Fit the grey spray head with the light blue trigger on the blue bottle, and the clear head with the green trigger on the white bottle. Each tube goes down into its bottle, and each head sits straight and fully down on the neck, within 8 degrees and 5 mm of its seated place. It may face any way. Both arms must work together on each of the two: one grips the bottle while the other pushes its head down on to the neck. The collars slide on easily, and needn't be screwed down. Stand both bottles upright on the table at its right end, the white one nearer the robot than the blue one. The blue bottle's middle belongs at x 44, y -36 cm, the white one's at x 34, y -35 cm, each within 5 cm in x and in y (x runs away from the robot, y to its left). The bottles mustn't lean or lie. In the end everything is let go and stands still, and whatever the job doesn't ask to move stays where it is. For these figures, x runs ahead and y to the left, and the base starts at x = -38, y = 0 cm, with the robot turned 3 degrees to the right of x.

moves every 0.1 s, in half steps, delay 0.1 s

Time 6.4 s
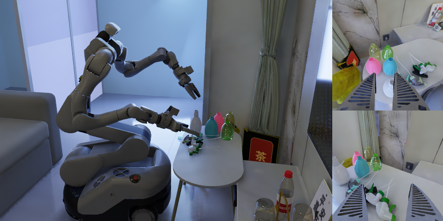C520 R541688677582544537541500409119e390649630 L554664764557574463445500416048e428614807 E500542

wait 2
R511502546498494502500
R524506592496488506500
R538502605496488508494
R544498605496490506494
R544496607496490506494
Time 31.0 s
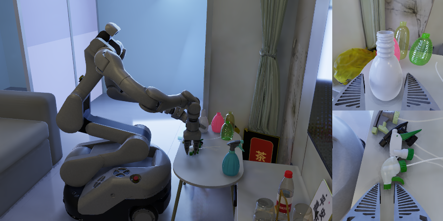C520 R538723668500598521600500499037e477623598 L566714760587548513515500401109e413647773 E500542

R498502498500500500463 L502500500500498500460
R498502500500500500483 L500500502502500500471
R498502500500500500483 L498502502502500500481
R498502500500500500483 L498500502502500500481
L500500500500500500481
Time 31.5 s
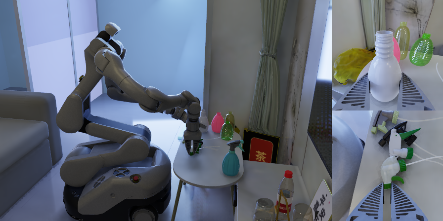C520 R538723668500598521600500499018e477622597 L567714761587548514516500401080e414648772 E500542

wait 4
R500474490 L498500498
R500446482 L498498498
R518418474496490496490 L498484496
R532404469494482494490 L496470492
R551392463494478490490 L490454472500506500490
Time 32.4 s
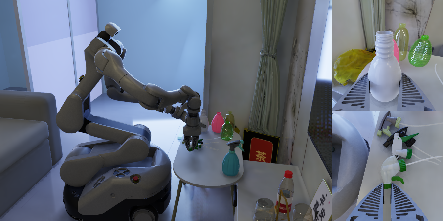C520 R537710664498598519600501506018e479615593 L566711760587547514516500401080e413647773 E500542

R561382461494476488490 L483444452500514500490
R563374465498490490490e528410472 L481446418500526500490
R562370469504508494490e524412474 L480452392500534502490
R568360475510528496490 L482470370500542502490
R560364477516540500490 L488480362500546500490
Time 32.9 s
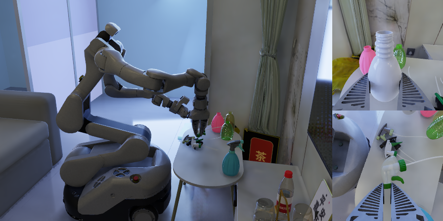C520 R549681657502598521600497506018e485598587 L562698737588547493492500400080e412644778 E500542

R552370479518546504490 L494490360500548500490
R548376477518546506490e510440490 L500492360500550500490
R540388479526548510490e498450478 L502496364502550500490
R542394473534550507490 L504496366502548500490e578496505
R530416472544552511490 L506494366502548498490e586498495
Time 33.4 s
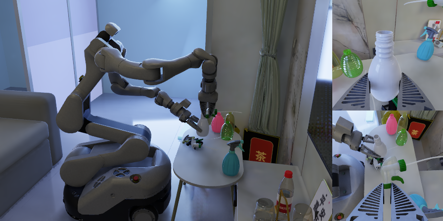C520 R559650653507591541594508466018e483589582 L560698699575548455449499414080e426641783 E500542

R513442468552554517490 L506492364502548498490
R505458464556556519490 L510488368502546498490
R501466462556556521490e421538443 L514484370500542498490
R497476460556554523490e411534443 L516486370500536496490
R509458458558556519490 L516488368500532496490
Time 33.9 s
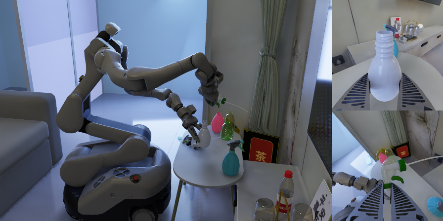C520 R561633650523561576567546442018e467595570 L558700663551549429419499441079e450640776 E500542

R501472456556554523490 L512488368498528498490
R495486454556554527490 L512488368498526498490
R489494454554552527490 L510496376498522498490
R485500452552548529490 L510500386498520496490e563486415
R483506450548544529490e384510490 L511514412498514498490
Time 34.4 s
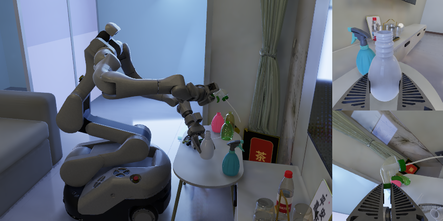C520 R562622641550527582532582453018e441599560 L558702632534549420408500461079e469638759 E500542

R471516461561548537490e370572510 L509524430498508500490
R463520457575558545490e341622531 L509532452
R461514439587568550490e309644550 L509532462
R458516413591574556490e289640564 L508522476
R458524391587576556490e283620576 L506510484
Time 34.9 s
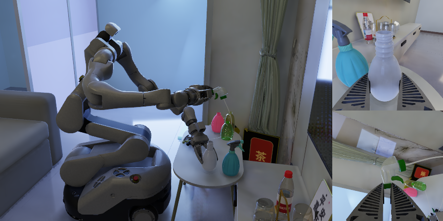C520 R559615640571503570504600491018e420613565 L560710620531548418407499464079e476635745 E500542

R460546399567560549490e323584573 L504504492
R469558437543536531490e389550558 L502500496
R489536472518516510490
R498530488506506502490
R502522490
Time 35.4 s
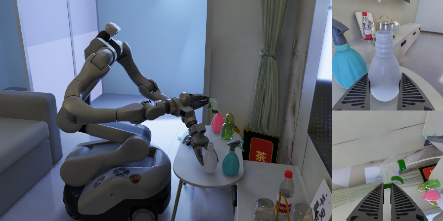C520 R554625629585501553486597520018e398626575 L560711619531548418407499464079e477634743 E500542

R502512494
Re500514510
R500496498e500512510
R502494498
R502496498
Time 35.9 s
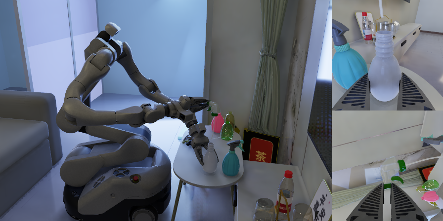C520 R554627628585501553486597520018e397627576 L560710619531548418407499464079e477634743 E500542

R502496498
hold
hold
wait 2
R498514498 L500508500
R496530496498500500490 L500516502
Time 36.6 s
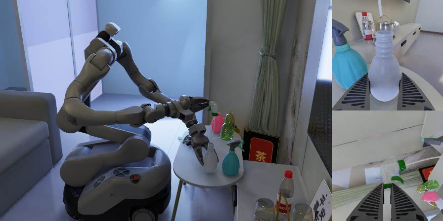C520 R554627628585501552487597519018e397628577 L560711619531548418407499464079e477634743 E500542

R496540498 L498516500
R496540498498500498490 L498514500
R496542502 L500510500
R496544504e498518518 L500506498
R494554506e498522522
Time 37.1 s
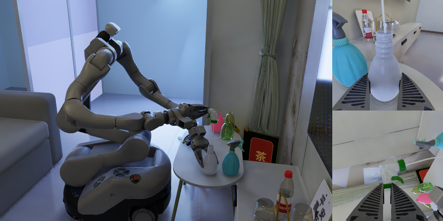C520 R553639628585502553487598517018e397630579 L560714619531548418407499464079e478634741 E500542

R492560508
R492572504
R496580500
R498580498
R500576496
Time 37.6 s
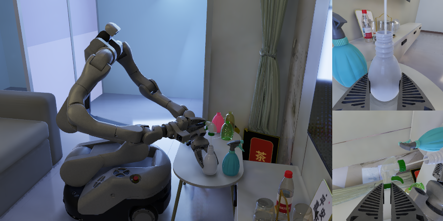C520 R551659629585502553487598517018e398635584 L560714619531548418407499464079e478633741 E500542

R502558496e516526526
R504540496e514522522
R502522500
R502514502
R500506502
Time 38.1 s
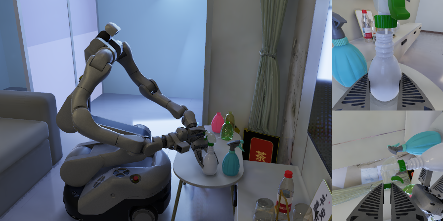C520 R551669628585502552487598517018e401639587 L560714619531548418407499464079e478633741 E500542

hold
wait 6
R498500502
R498502504
R498504502
R500506500502500500490
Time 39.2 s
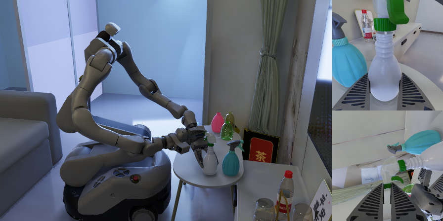C520 R551670629585501553487598518018e402640588 L560714619531548418407499464079e478633741 E500542

R500508500
R500506500
R502510500
R502514500
R502516500
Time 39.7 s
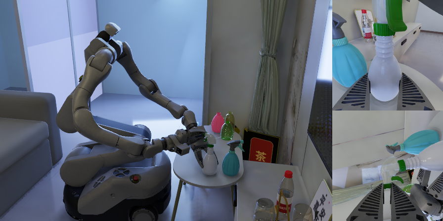C520 R551672629585501553488598518018e402640588 L560714619531548418407499464079e478633741 E500542

R502510500
hold
hold
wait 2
R500500500500500500522
R500500500500500500522
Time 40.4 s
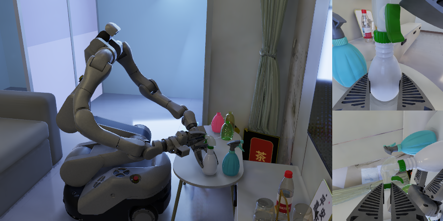C520 R551674629585501553487598518020e403641589 L560714619531548418407499464079e478633741 E500542

R500500500500500500518
hold
hold
hold
hold
R476500486 L500500502500500498523
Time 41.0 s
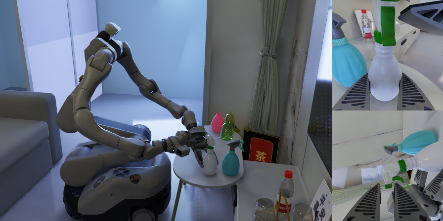C520 R551673629585501553488598518037e401639588 L560714619531548418407499464081e477634741 E500542

R453500471 L500500502500500498523
R439502463 L498496506500500498522
R435504463 L496486506498500498508
R439506467 L491478528
R445506473 L485466544
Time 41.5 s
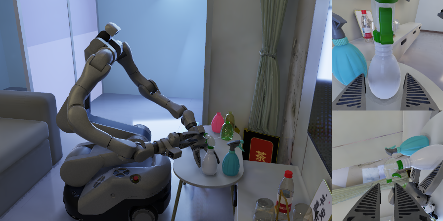C520 R539673621585500553488598519037e395636586 L559712621532548418407501464104e475635746 E500542

R464504481 L477460560
R478502488 L471456567
R490500492e492500506 L473460565
R496500496e496504506 L475464558
L481474540
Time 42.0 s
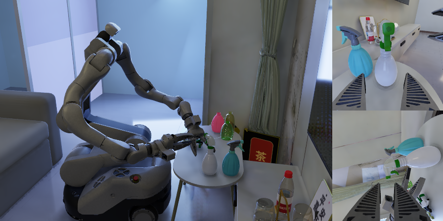C520 R533673618585501553487597519037e391633585 L554702636532548418407500464104e467638761 E500542

L486484526
L492490510
L496494502
L498494498
L500492498
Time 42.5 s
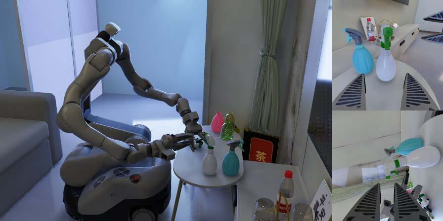C520 R533673618585501553487597518037e391633585 L552701640532548418407500464104e465638766 E500542

L500492498
L500494498
L500496498
hold
hold
hold
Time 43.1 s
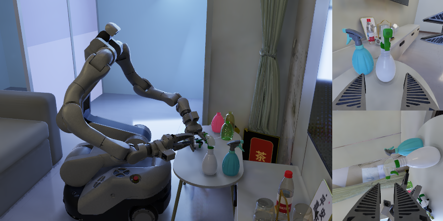C520 R533673618585501553487598518037e391633585 L552700640532548418407500464104e465638766 E500542

hold
hold
hold
hold
hold
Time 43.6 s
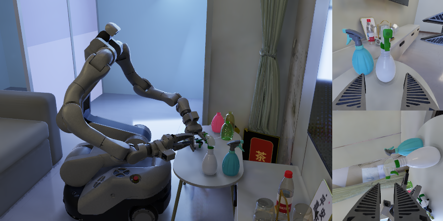C520 R533673618585501553487598518037e391633585 L552700640532548418407500464104e465638766 E500542

hold
hold
hold
hold
hold
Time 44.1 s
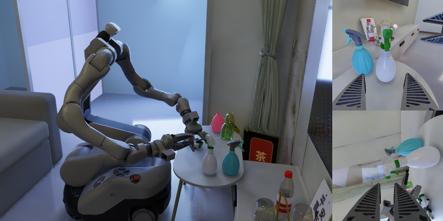C520 R533673618585501553487598518037e391633585 L552700640532548418407500464104e465638766 E500542

done
